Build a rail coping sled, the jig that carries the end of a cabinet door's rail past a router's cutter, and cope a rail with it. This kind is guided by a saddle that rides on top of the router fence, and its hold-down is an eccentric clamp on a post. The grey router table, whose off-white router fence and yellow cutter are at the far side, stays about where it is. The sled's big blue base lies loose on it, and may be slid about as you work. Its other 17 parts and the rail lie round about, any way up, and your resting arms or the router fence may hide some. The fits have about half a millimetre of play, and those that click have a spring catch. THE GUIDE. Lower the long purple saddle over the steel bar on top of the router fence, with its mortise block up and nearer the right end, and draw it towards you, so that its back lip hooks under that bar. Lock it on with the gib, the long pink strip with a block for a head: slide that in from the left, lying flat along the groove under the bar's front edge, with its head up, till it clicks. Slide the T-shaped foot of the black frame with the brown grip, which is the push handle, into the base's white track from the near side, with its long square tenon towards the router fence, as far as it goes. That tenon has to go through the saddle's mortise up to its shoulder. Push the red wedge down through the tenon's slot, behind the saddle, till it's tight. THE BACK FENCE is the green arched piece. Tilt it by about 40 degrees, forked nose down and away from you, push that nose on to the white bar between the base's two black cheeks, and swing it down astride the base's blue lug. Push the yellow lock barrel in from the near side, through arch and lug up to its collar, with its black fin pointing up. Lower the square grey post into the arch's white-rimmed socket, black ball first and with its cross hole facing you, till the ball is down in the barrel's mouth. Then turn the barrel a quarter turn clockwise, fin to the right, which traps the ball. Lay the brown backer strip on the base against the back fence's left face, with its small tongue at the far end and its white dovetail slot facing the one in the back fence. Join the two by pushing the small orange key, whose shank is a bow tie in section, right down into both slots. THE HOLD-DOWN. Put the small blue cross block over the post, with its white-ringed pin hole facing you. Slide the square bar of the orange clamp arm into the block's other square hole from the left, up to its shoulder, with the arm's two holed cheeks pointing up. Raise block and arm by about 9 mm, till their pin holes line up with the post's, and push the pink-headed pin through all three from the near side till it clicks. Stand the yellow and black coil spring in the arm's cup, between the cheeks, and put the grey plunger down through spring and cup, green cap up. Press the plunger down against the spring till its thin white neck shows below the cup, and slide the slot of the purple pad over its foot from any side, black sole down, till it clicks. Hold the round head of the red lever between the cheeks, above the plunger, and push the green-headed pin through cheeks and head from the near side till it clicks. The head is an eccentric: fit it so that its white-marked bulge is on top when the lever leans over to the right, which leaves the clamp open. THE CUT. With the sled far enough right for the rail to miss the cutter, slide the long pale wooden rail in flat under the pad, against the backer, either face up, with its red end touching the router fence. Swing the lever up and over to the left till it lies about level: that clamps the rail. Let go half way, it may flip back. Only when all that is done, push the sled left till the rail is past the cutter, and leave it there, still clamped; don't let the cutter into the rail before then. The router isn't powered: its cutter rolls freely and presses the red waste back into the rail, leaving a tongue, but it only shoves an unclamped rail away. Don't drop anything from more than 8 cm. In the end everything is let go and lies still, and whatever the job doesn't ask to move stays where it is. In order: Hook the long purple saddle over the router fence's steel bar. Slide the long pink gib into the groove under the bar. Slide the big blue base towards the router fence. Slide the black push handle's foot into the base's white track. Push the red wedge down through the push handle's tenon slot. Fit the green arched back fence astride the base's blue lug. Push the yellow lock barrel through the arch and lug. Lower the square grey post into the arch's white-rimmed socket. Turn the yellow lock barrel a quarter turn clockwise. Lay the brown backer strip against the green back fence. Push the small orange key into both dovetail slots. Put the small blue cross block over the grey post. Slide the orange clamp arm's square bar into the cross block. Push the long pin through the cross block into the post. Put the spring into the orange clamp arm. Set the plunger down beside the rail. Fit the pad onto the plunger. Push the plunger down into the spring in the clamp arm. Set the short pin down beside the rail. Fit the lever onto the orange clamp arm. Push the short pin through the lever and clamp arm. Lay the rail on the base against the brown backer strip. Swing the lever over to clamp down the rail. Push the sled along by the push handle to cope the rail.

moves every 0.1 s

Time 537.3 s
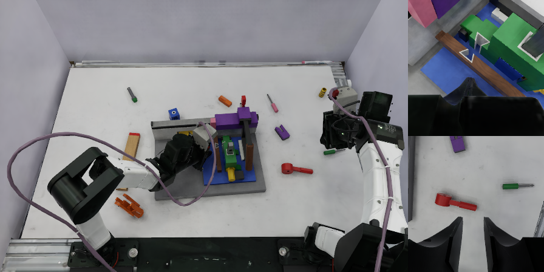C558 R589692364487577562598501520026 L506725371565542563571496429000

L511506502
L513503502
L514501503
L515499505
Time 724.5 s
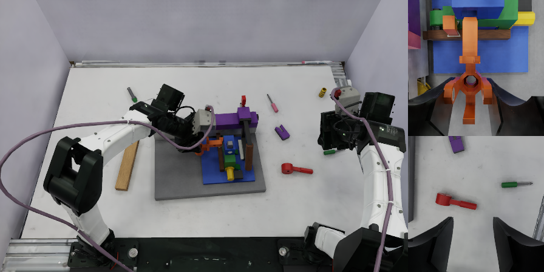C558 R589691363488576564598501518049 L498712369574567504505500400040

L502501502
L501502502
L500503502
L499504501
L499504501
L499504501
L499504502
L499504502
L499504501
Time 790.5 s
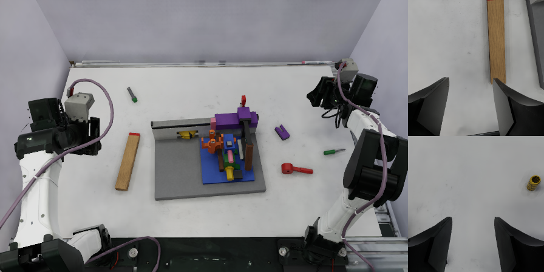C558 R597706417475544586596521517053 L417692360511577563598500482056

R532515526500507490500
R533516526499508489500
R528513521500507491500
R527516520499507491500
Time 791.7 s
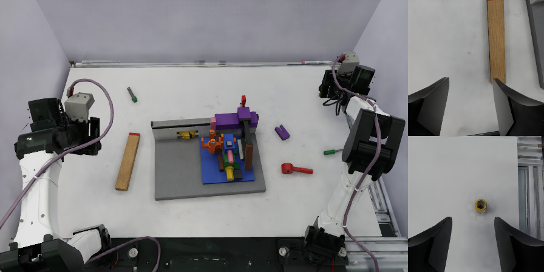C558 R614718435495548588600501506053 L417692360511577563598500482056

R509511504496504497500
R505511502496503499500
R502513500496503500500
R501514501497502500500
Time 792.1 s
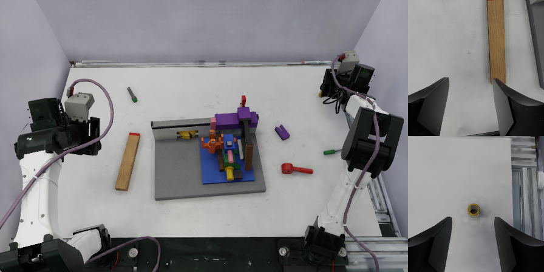C558 R616719437497549587600499504053 L417692360511577563598500482056

R500514501497502500500
R499512502497501500500
R499509503
R500505503
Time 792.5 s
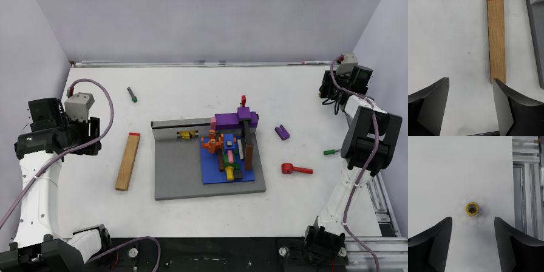C558 R617722437497550586600499503053 L417692360511577563598500482056

R499504501
R499504500
R499504500
R499504500
R499504500
R499504499
R499504499
R500503499
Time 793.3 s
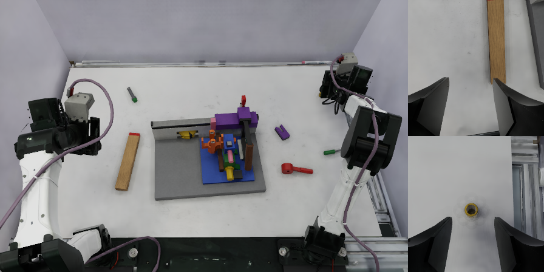C558 R617722438498550586600499503053 L417692360511577563598500482056

R499504499
R499503499
R499503499
R500503499
R500503499
R499503499
R499503499
R499503499
R499504499
R499504499
R499504499
R499504499
R499503499
R499503499
R499502499
R499502499
R499502499
R500501499500501501500
R501501499
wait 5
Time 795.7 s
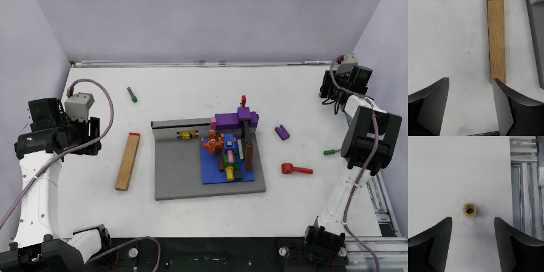C558 R618723438499551586600498502053 L417692360511577563598500482056

R498507504500501501488
R497513508500501502488
R497513508500501502491
R497512510
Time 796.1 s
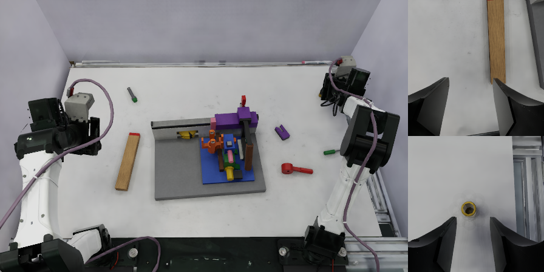C558 R618728438499553585600500501041 L417692360511577563598500482056

R496506512
R497500514504500500500
R497497512504500500500
R498499510503500500500
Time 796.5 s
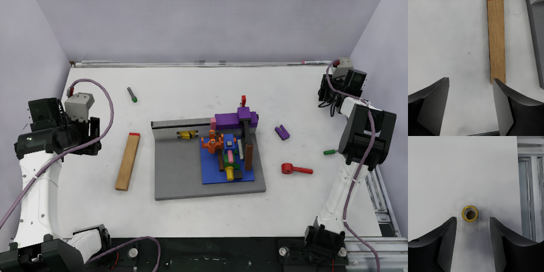C558 R617731440499552585600500501041 L417692360511577563598500482056

R498499509
R498500510
R498500509
R497500509
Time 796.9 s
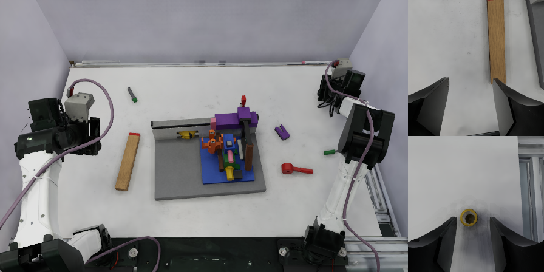C558 R618733441499552585600500501041 L417692360511577563598500482056

R497499509
R498497508
R497495507
R498494506
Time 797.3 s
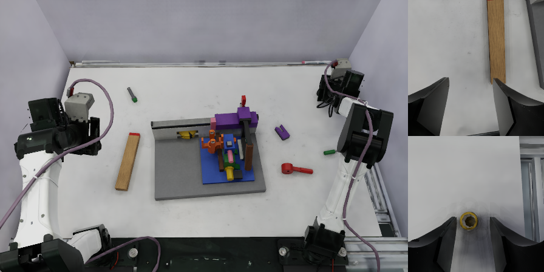C558 R618733442499552585600500501041 L417692360511577563598500482056

R498494505
R498494505
R497495505
R497495505
R497495504
R497495504
R497495504
R497495504
R497495504
R498495504
R499496503
R500497502
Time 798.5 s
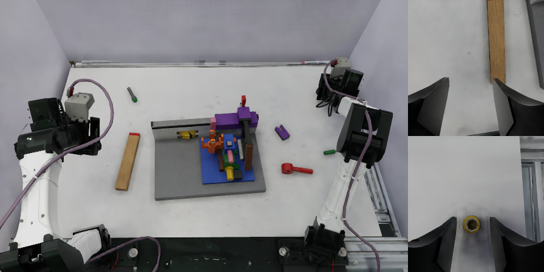C558 R617733443499551586600500501041 L417692360511577563598500482056

R501498501
hold
hold
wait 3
R501499501501500500460
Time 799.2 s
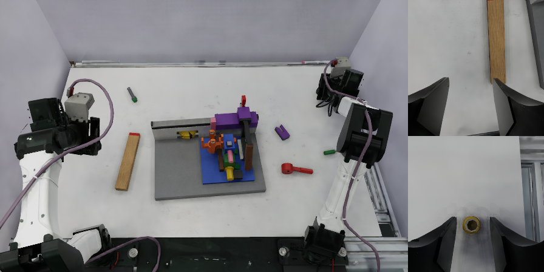C558 R617732443499551586600500501035 L417692360511577563598500482056

R500499501501500500460
R500499501501500500472
R500500500500500500481
R500501499500500500481
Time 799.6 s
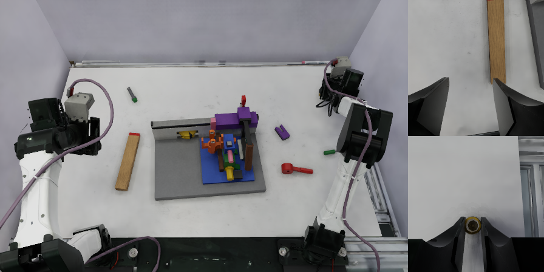C558 R617732444499550587600500501019 L417692360511577563598500482056

R500501499500500500481
hold
hold
hold
hold
R500502499
R500502499
R500502499
R500502499
R500502499
R500502499
R500502499
R500502499
R500502499
R500502499
hold
R500502499
R500502499
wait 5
R500491499
R499480499
R494469495499500501490
R489456493
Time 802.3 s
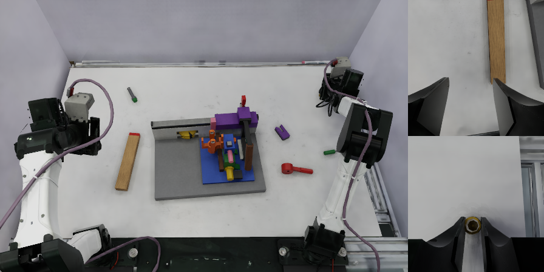C558 R617732443499551586600501501019 L417692360511577563598500482056

R474445484498500501490
R460435477499500501490
R454436473
R454448470499500501490
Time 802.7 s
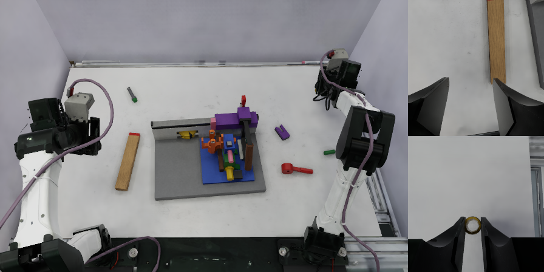C558 R606717438497552586600501503019 L417692360511577563598500482056

R461463470497501501490
R477481475495502501490
R477484473495502501490
R474480472496502500490
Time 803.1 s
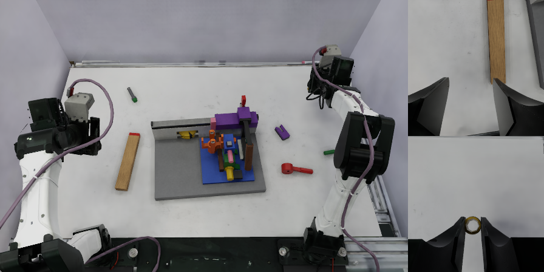C558 R597712433496554584600502503019 L417692360511577563598500482056

R467474468496502500490
R472471476
R472469476
R474475473
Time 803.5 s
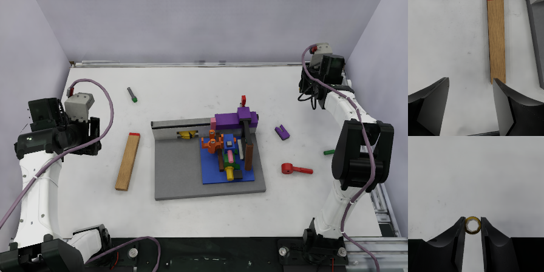C558 R587705428495555584600502504019 L417692360511577563598500482056

R470479468497503500490
R476481473497502500490
R473478474
R474479472498502500490
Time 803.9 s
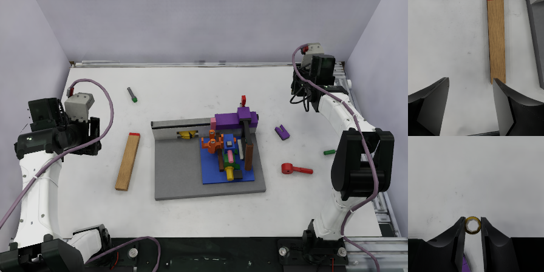C558 R578700422495556583600502505019 L417692360511577563598500482056

R470480467497503499490
R476482472498503499490
R475482472
R477484470499503499490
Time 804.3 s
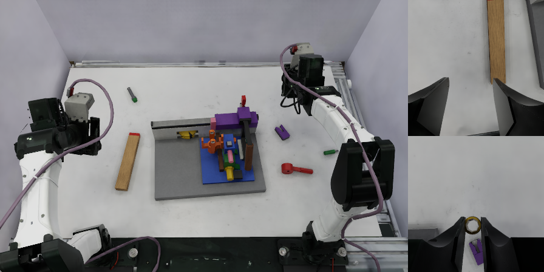C558 R568695416495556582600502505019 L417692360511577563598500482056

R473485467498503499490
R479486471498503499490
R477485472
R478486471499504499490
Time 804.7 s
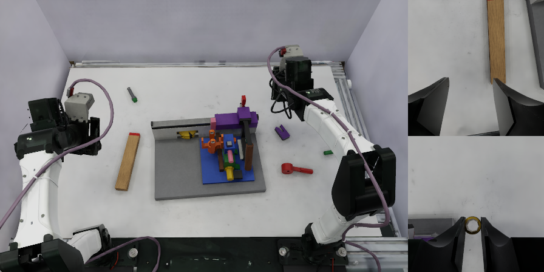C558 R558692410494557582600501506019 L417692360511577563598500482056

R473486468499504499490
R479487472500503499490
R480487471500503499490
R481489471500504498490
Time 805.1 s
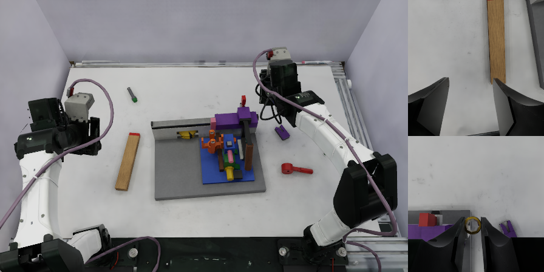C558 R548688404494556582600501507019 L417692360511577563598500482056

R477489467500505498490
R481491472500504498490
R482490472501504499490
R484489473502505498490
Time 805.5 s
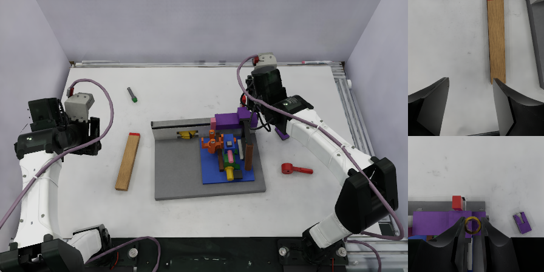C558 R538687397493556583600501508019 L417692360511577563598500482056

R480488470502505498490
R473487467503503498490
R473486468503504499490
R481485474504505499490
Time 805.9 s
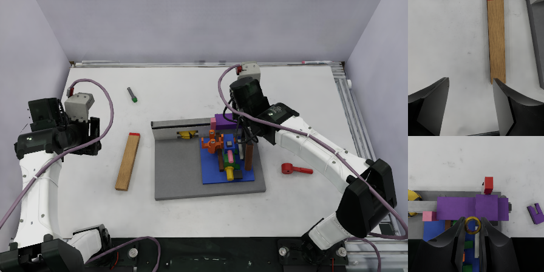C558 R526686388493556583600499510019 L417692360511577563598500482056

R482483475505506500490
R479481476506506500490
R485480482506505501490
R483481483506505501490
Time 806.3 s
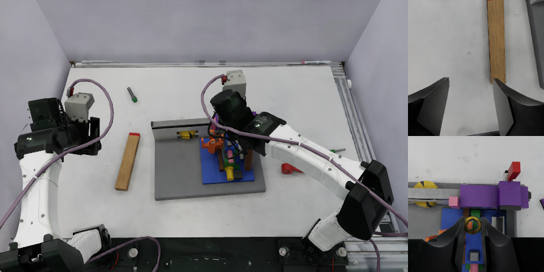C558 R516685381491553584599499511019 L417692360511577563598500482056

R484485484505505500490
R491488488504506499490
R487490487504504499490
R491492489504504499490
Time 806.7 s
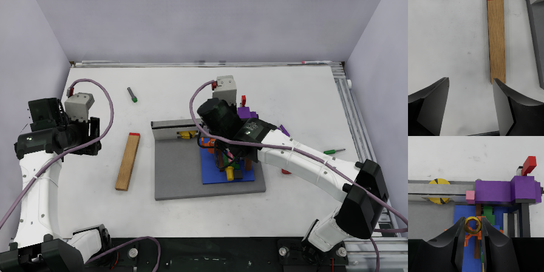C558 R510683376491550586599500510019 L417692360511577563598500482056

R493492491504504499490
R493492491504504499490
R494491492504504499490
R495491494504504499490
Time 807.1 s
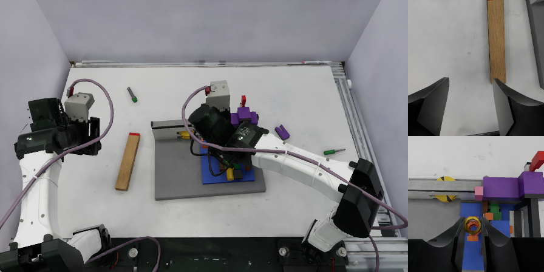C558 R505684373491549587599500510019 L417692360511577563598500482056

R499491496503504499490
R503494499503504499490
R506497500503504499490
R507500500502504498490
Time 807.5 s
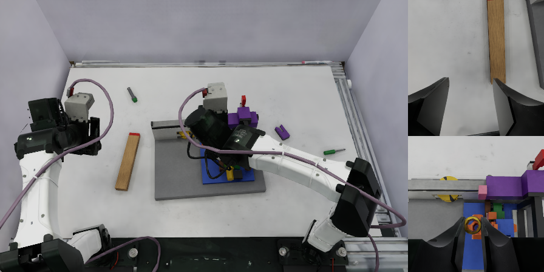C558 R504684373492548588600500509019 L417692360511577563598500482056

R506501500502503498490
R506504500502503498490
R506507500502503498490
R506507499502503498490
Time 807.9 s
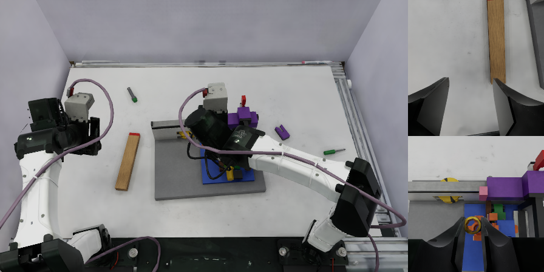C558 R504684373492547588600501509019 L417692360511577563598500482056

R507506499501503497490
R506503499501503497490
R506502499501503497490
R507502499501502497490
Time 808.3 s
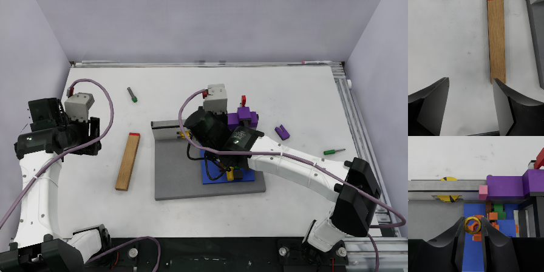C558 R504685373492547588600501509019 L417692360511577563598500482056

R507501499501502497490
R507500499502502498490
R507500499501502498490
R507501499501502497490
R507501499501502497490
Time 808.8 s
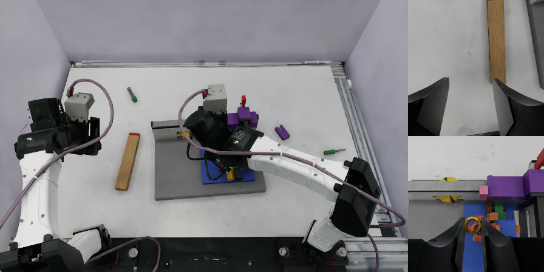C558 R504685373492547588600501508019 L417692360511577563598500482056

R507501499501502497490
R507501499501502497490
R507501498501502497490
R507501499501502497490
R507501499501502497490
R507501498501502497490
R507501498501502497490
R506501498501502497490
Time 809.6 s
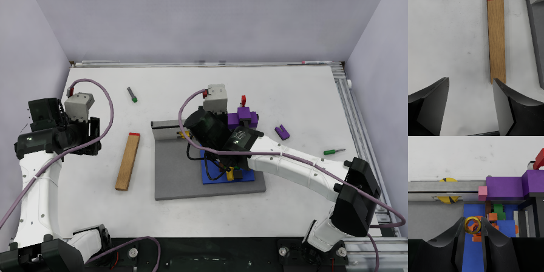C558 R504685373493547588600501508019 L417692360511577563598500482056

R506501498501502497490
R506501498501502497490
R506502498
R506502498
